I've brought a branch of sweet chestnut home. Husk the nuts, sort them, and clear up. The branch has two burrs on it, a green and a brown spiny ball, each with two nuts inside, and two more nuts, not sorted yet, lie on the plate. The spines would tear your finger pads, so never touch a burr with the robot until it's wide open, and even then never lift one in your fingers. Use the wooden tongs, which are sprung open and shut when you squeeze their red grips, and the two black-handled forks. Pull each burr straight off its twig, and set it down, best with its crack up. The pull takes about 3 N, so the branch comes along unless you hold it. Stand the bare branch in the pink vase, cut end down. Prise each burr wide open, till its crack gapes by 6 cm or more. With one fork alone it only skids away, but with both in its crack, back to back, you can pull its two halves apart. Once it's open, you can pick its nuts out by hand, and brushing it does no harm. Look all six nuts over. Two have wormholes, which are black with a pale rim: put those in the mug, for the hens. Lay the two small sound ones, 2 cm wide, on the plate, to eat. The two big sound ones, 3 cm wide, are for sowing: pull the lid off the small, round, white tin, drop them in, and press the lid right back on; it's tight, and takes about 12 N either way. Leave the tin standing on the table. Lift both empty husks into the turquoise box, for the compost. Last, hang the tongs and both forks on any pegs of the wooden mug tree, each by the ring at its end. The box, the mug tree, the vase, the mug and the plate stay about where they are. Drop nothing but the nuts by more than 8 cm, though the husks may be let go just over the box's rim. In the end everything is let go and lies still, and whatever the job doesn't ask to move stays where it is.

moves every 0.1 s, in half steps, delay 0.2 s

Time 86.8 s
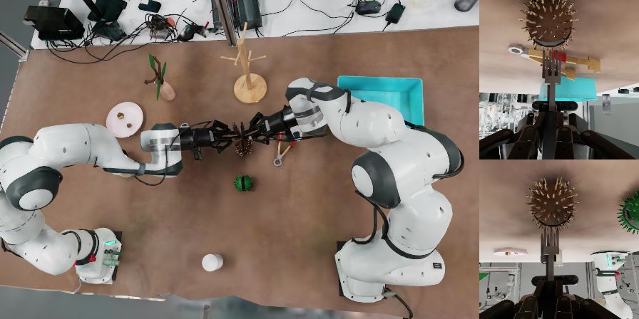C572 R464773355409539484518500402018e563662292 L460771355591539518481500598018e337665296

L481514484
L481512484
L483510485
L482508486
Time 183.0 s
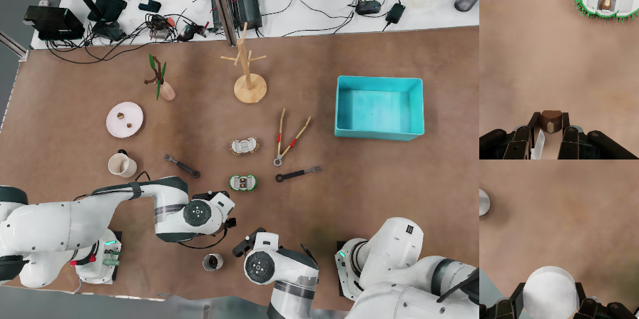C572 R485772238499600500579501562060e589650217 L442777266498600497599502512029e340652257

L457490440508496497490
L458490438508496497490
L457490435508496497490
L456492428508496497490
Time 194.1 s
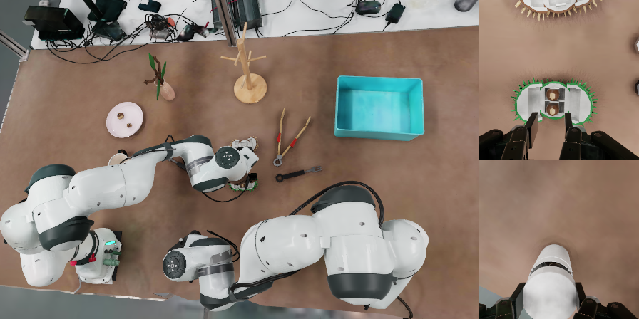C572 R431783236501600497579501561060e531655253 L459793312499600501600501500034e361670275

R497496501 L501500494
R497496501 L501498494
R497496501 L500498496
R497496501
R497496501
R498496499
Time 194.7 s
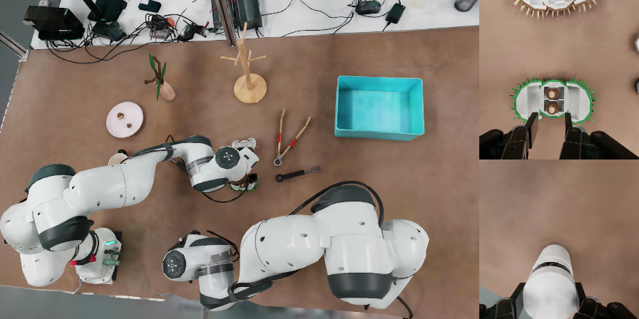C572 R431783236501600497579501561060e531655253 L459793312500600501600500500034e361670275

hold
hold
hold
hold
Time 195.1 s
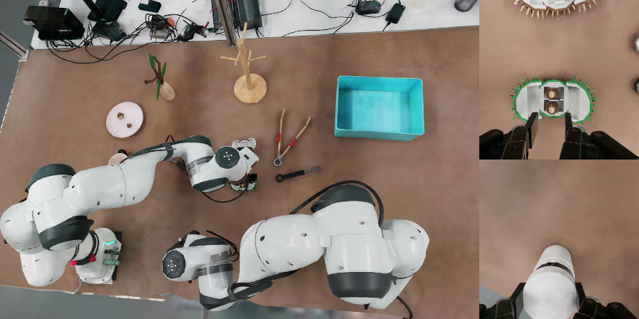C572 R431783236501600497579501561060e531655254 L460793312500600500600500500034e361671275

R501506503 L498510499
R500512504 L498520499
R500516504 L498528499
R498520504499500497490 L500536500500502500500
R498520504 L502538501
R496522503 L504540502
R498524504 L504538502
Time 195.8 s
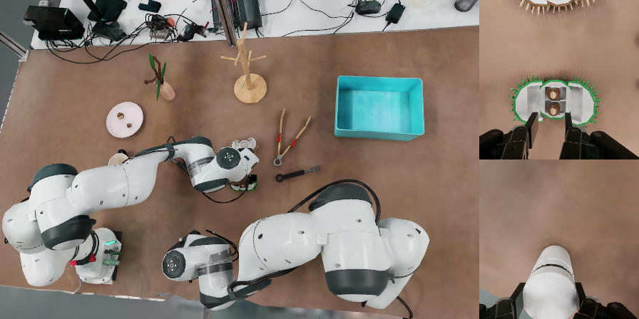C572 R431785236502600497579500561060e530655254 L459796311499600500600501500034e362672275

R499530502 L504538502
R497534501 L504536505
R495536502 L504536505
R496540500 L504526505
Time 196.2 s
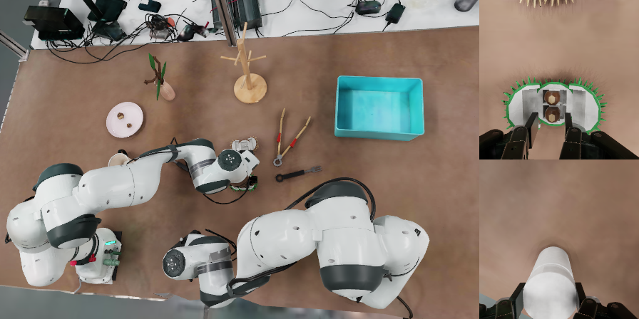C572 R431788237503600497579500562060e528657256 L459802311498600500600502499034e364674276

R501546498 L504516505
R501544498 L505508503
R501544498 L505504503
R500540500 L504502502
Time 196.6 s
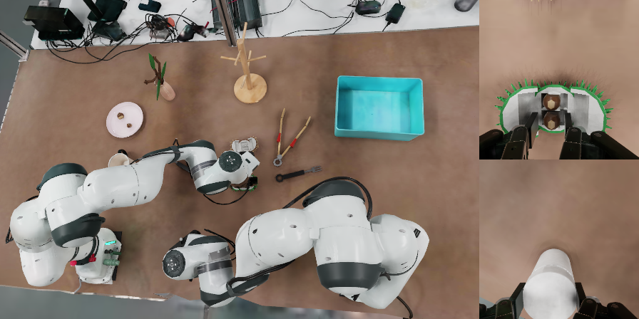C572 R431789237503600498579499561060e527658257 L459805311499600500600501499034e365676277

R498536499 L504502502
R498536499 L504502502
R498528499 L504502502
R498522499 L504502502
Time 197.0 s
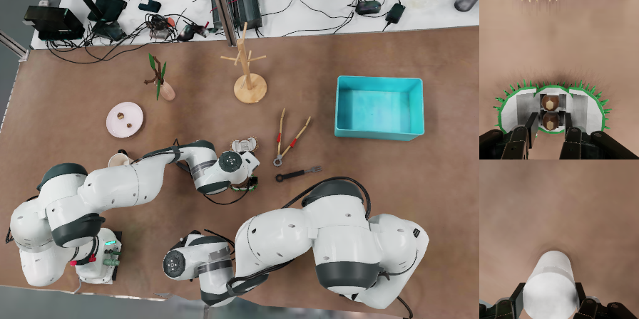C572 R431790237503600498579499561060e527658257 L459805311499600500600501499034e365676277

R498516499 L502504501
R498510499
R498506499
R498502499
R498502499
R498502499
R498502499
R498502499
R499502497
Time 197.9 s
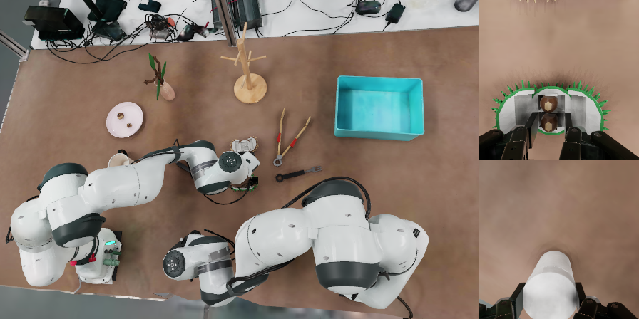C572 R431790237503600498579499561060e527658257 L459805311499600500600501499034e365676277

R499502497496500503525 L500498500500500500466
R499502497498500504525 L500500500500500500466
R499502497499498502525 L500500500500500500470
R502502496499498502517 L500500500500500500480
R503500495497498501507 L500500500500500500482
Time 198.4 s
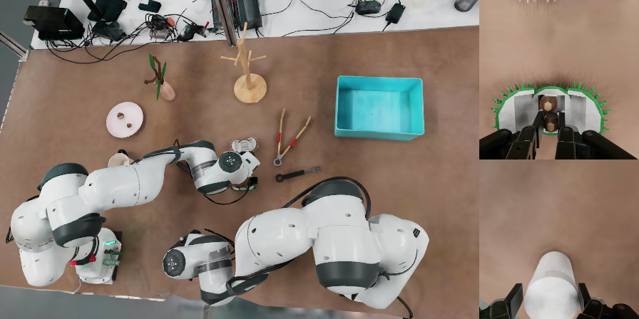C572 R430790237503600498579499561073e527658257 L459805311499600500600501499020e365676277

R503500495 L500500500500500500482
R503500495 L500500500500500500482
R503500495
R503500495
R502500496
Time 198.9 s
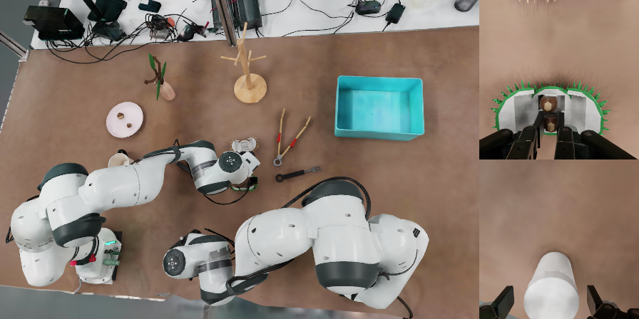C572 R430790237503600497580500560085e527658257 L459805311499600500600501499019e365676277

R504500497
R504500497
R504500500 L500474500
R504500500 L500448500
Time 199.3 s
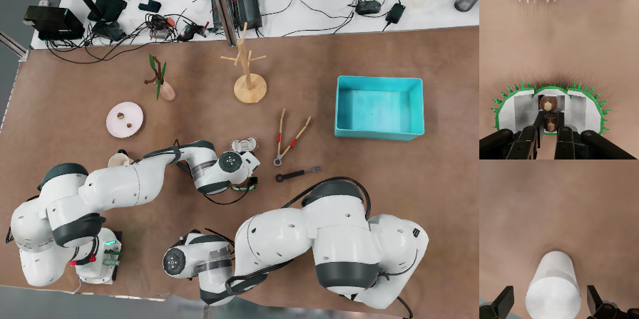C572 R430790237502600496579501561085e527658257 L459805311499600500600501499019e365676277

R506476501 L498424499
R507454504 L493406496
R518440523502504501500 L478402500
R532434543504508500500 L467406503
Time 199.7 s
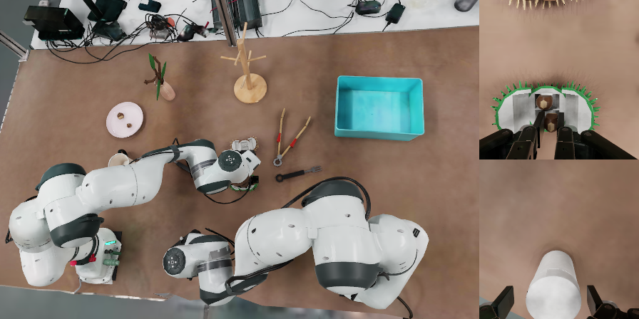C572 R430789236502600495579501561085e528657256 L462799312502600501600498499019e363674276

R551446567507514499500 L444428512497500505490
R569464580506518496500 L428450517497500505490
R577480582507518495500 L414468519496500507490
R581488584506518496500 L401480521496500507490
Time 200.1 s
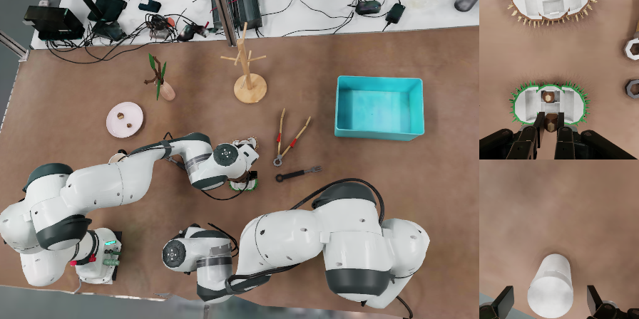C572 R430782242499600495582503557085e532654254 L460789314502600502600498500019e359669275

R579492583506518496500 L393486524497502505490
R576494584507520499500 L387488527
R560494567506514501500 L409488521
R558496566506514501500 L410488521
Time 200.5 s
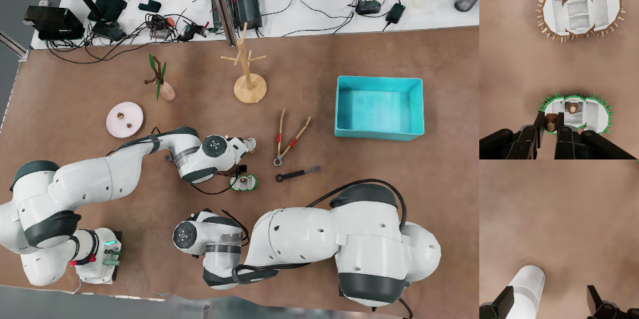C572 R440781256501600496588501547085e539651253 L448788321499600501600501500019e353664276

R559496569506516501500 L408490522
R565496576506518501500 L400490528
R556496562506514501500 L415490521
R557496565506514501500 L412490522
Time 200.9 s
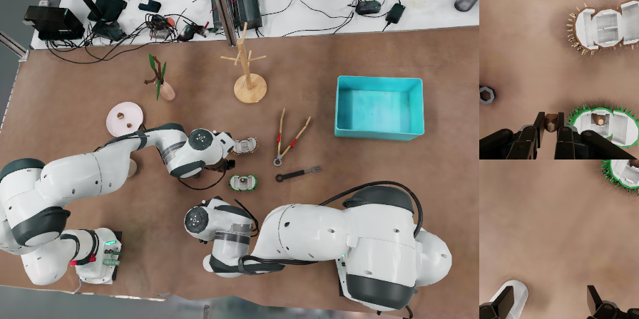C572 R445782264501600497592501540085e543649251 L438788325499600501600501499019e348661277

R557498568506516501500 L411490524
R563498575504518500500 L403490527
R554498561504514500500 L417490521
R556498562504514500500 L416488520
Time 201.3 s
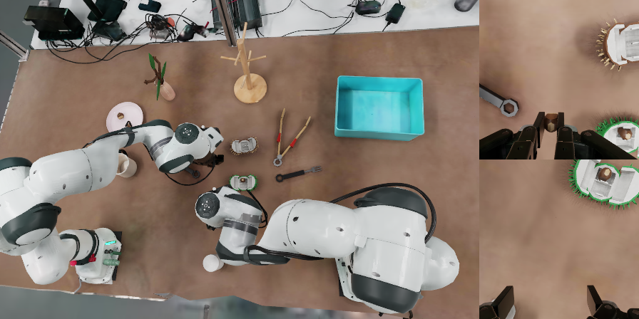C572 R452782275500600498595501532085e546648251 L427789331498600501600502499019e344658277

R557500565504516500500 L413490521
R562500572504518500500 L407490524
R553500559504514500500 L421490518
R554500561504514500500 L418490519
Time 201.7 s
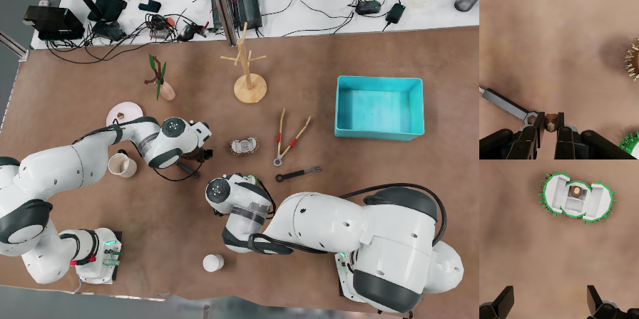C572 R458783285500600498597501524085e548647251 L416789337498600501600502499019e339656278

R554502561504516500500 L417490521
R559502569504518500500 L409492523
R552502556505514498500 L424490517
R553502559505514498500 L421490518
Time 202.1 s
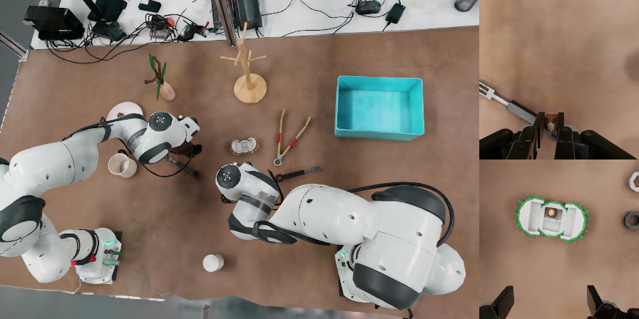C572 R464784295499600499599501515085e550647252 L405790343498600501600502498019e335654278

R556502562505516498500 L420490520
R559504573505516498500 L414492523
R552504560505514498500 L427492514
R553506563505514498500 L426492516
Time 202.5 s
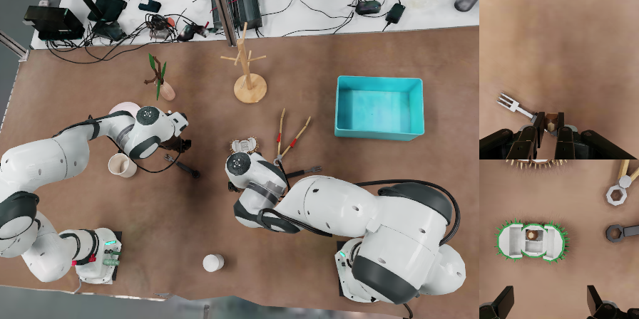C572 R471784306499600500600501505085e551647254 L393790349497600502600503498019e331653279

R555508564506514496500 L424492517
R557512572505514496500 L417492522
R549512559505512496500 L429492515
R549516563505512496500 L428492517498498495490
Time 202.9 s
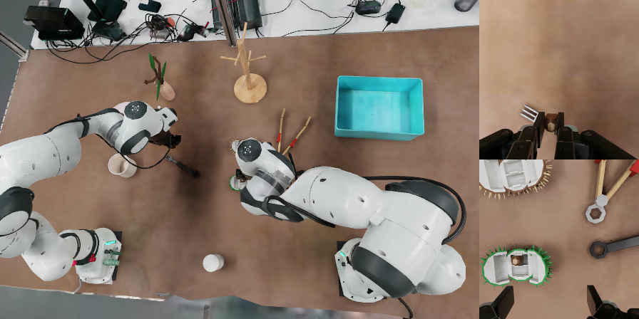C572 R477784315498600501600502497085e552647255 L383790354497600502600503498019e328652279

R546518568505514496500 L426494516496500494490
R550520577505516496500 L419494522496500494490
R540518566503514495500 L435494514496498494490
R539518569502516496500 L431492516498498495490
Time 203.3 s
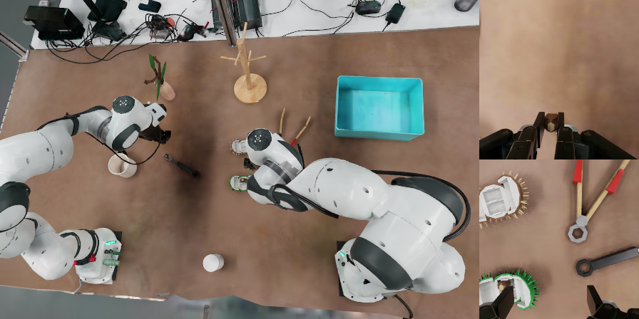C572 R485785324498600503599502489085e553647258 L372791360497600501600503497019e325652280

R537518573502516496500 L431492516498498495490
R543518583503518495500 L422494521498498495490
R534516569503516495500 L436494515498498495490
R535518572503518495500 L433494517498498495490
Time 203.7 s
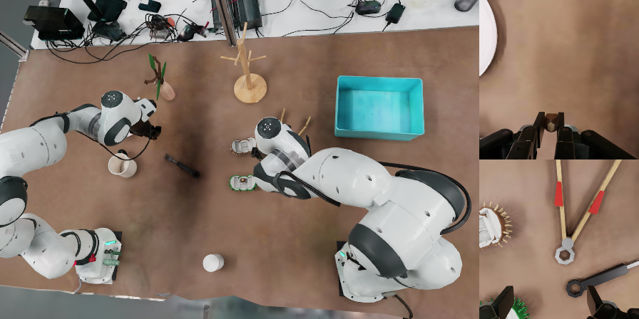C572 R492787335499600503598502481085e554649262 L360791366497600501600503497019e322652282

R536520575503518495500 L432496519496498494490
R541522582503520495500 L425496524496498494490
R534520569503516495500 L439498518496498494490
R532528566502516496500 L436498523498498495490
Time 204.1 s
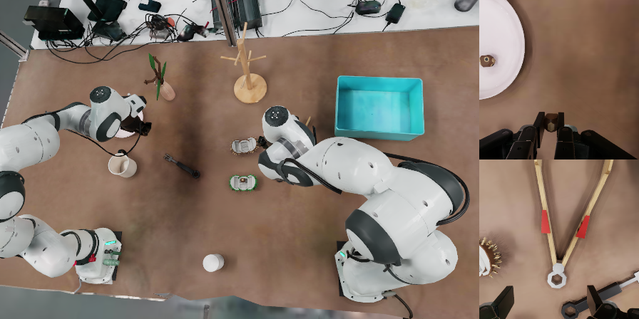C572 R497788344499600504596502474085e554650267 L350791370497600501600503497019e320652283

R527534561502516496500 L436500528498498495490
R529540562503516495500 L430502536498498495490
R524536550503512495500 L443504532498498495490
R517548540502508496500 L440506534
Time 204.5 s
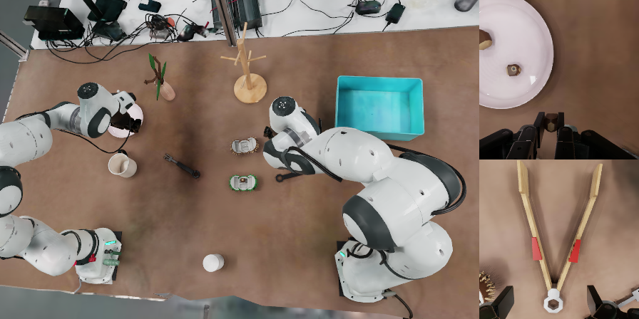C572 R503791353500600505594502466085e554652272 L339791375497600501600503497019e317652285

R510558532502506496500 L438506538
R509570527502506496500 L429508542
R506560523500506496500 L444506534
R503542517500504496500 L441512535
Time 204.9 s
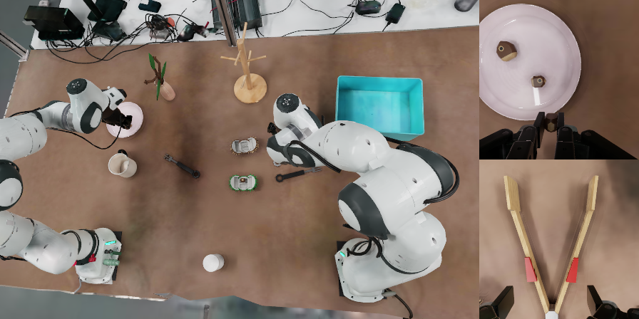C572 R506797358500600505593502463085e553655278 L328792380497600501600503497019e315653287

R499522515 L441518537
R498508513 L447518533
R499504511 L452530532
R501504507 L461534527
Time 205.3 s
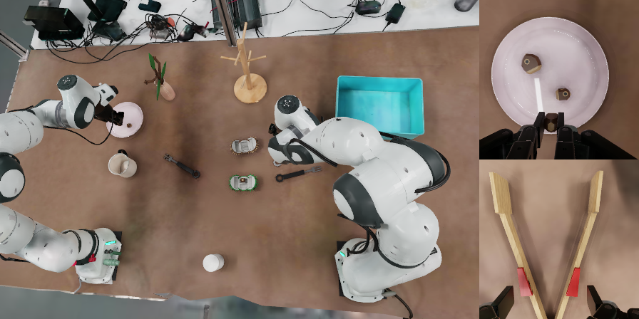C572 R506803359500600504592502462085e552658282 L317793386497600501600503497019e314655292

R502504505 L469538525
R502506505 L482528518
R502506505 L491526513
R502506505 L500524509
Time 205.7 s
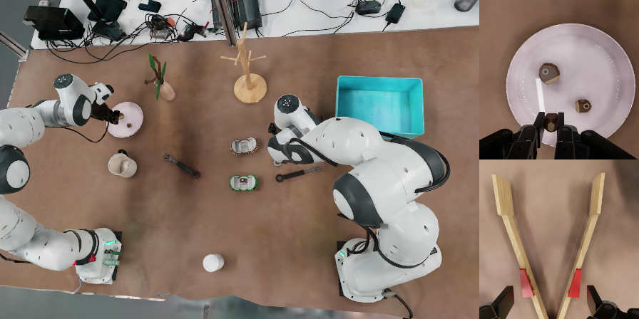C572 R506803359500600505592502462085e552658282 L311798389497600501600503497019e314657296

R502506505 L504524506
R502506505 L502522505
R500506504 L503522504
R499504502 L502520505
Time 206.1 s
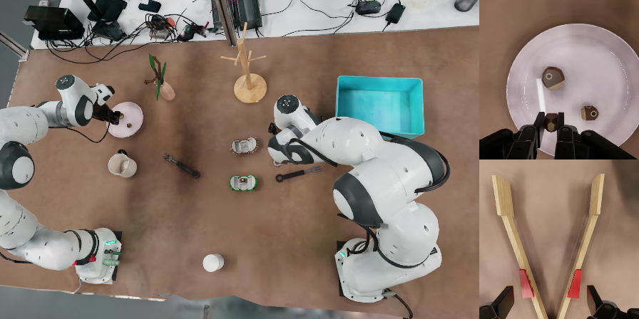C572 R506803360501600505592501462085e552658282 L310801389497600501600503497019e314659299

L504520505498498495490
L504516505498498495490
L504510505500498496490
L504506505501496494490
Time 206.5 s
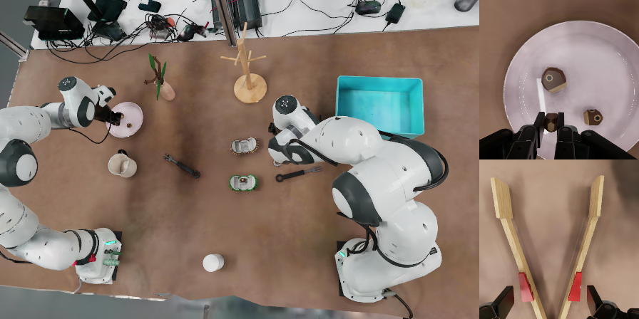C572 R506803360502600506592500461085e551659283 L310805389497600500600503497019e315661301

L505502503501496494490
L505500503501498494490
L506500501
L506500501498498495490
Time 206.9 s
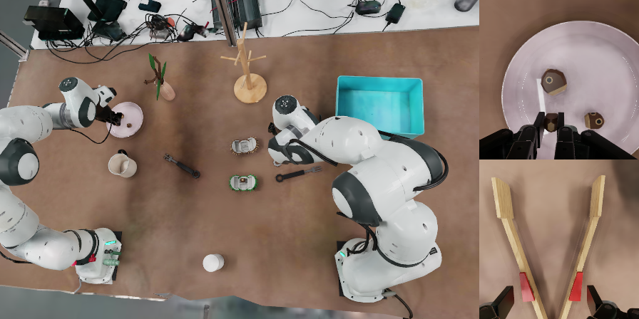C572 R506803360502600506592501461085e551659283 L309805390497600501600503497019e315661302

L507500499498496495490
L506500501498496495490
L506500501498496495490
L507500499498496495490
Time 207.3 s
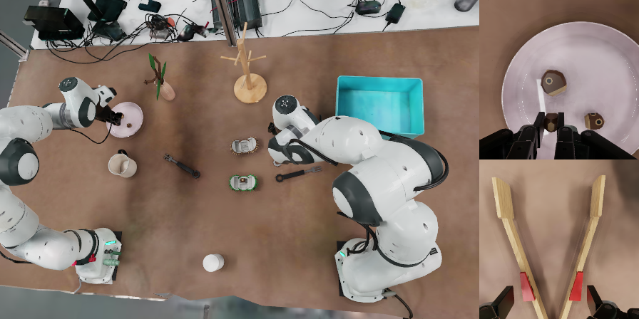C572 R506803360502600506592501461085e552659283 L309805390497600501600503496019e315661302

L505500498498496495490
L505500498498496495490
L505500498498496495490
L505500498498496495490
L505500498498496495515
L505500498498498495515
L503498499499500497515
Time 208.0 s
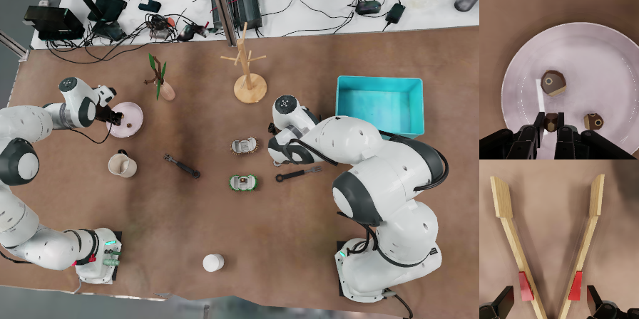C572 R506803360502600505592500461085e552659283 L310805390498600501600502497019e315661302

L503498499498500499507
hold
hold
hold
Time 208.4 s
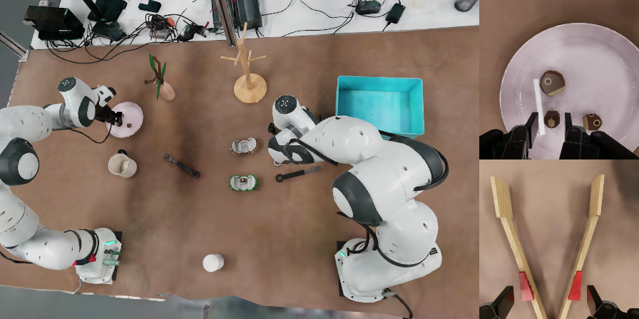C572 R506803360502600505592500461085e552659283 L310805390499600501600501498034e315662302

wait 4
R500508500 L501470498498504499500
R499516502 L503442499500508500500
R499524502 L505430498500518500500
R499532502 L505426494502528501500
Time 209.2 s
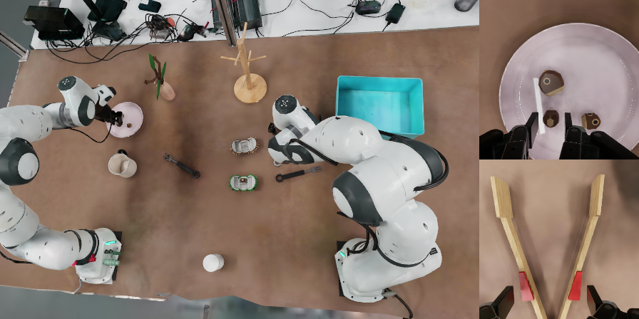C572 R506803360502600505592500461085e552659284 L311804391499600500600501497034e314661301

R498538504 L505442489501538503500
R498540508 L506460485501546503500
R496540512 L506474483500552504500
R494540515 L506482480500554504500
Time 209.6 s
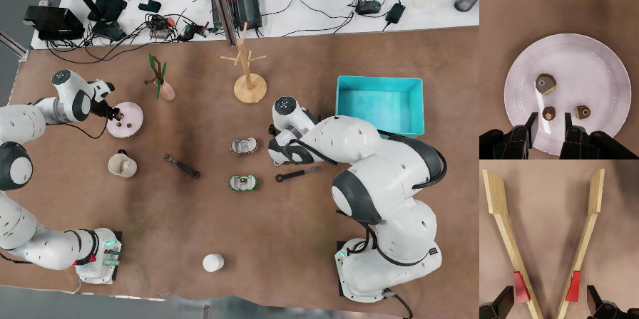C572 R507806359503600504592499462085e551659284 L312796392501600500599499484034e313658298

R497536514 L503484481500556504500
R498536513 L503482481501556503500
R499534511 L501480480501556503500
R499534511 L501478480500554504500
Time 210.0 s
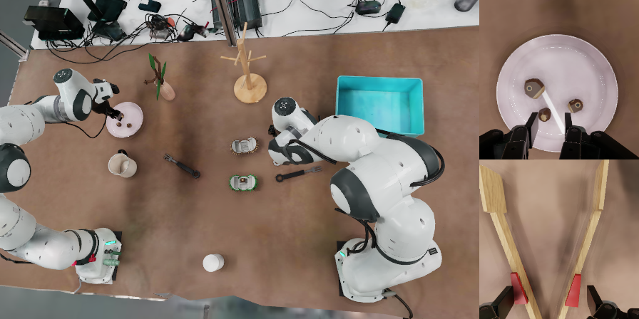C572 R506807359503600504592499462085e551660285 L316795392501600500590499456034e313658297

R499534511 L500478478500554504500
R499534511 L502478479500556504500
R499534511 L502480479500556504500
R500532509 L500480478500556504500
